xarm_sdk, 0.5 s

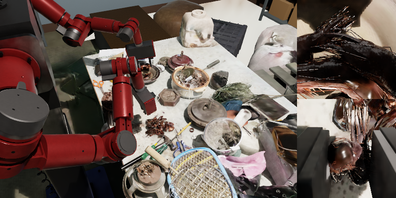R 409 -143 122, 21 13 -97, 10 -99 -11, 19. L 567 232 66, 23 5 -97, 90 -38 20, 58. Camera 131 -800 849, 30 67 -68, 91 -41 0
right.set_servo_cartesian([409.1, -143.2, 122.4, -173.8, -12.7, 4.6])
right.set_gripper_position(202)
left.set_servo_cartesian([566.6, 231.9, 66.2, 168.5, -7.4, 68.8])
left.set_gripper_position(629)

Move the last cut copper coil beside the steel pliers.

right.set_servo_cartesian([439.0, -18.2, 122.3, -177.4, -23.0, 27.3])
right.set_gripper_position(143)
left.set_servo_cartesian([565.9, 233.1, 35.9, 168.0, -5.2, 76.9])
left.set_gripper_position(596)
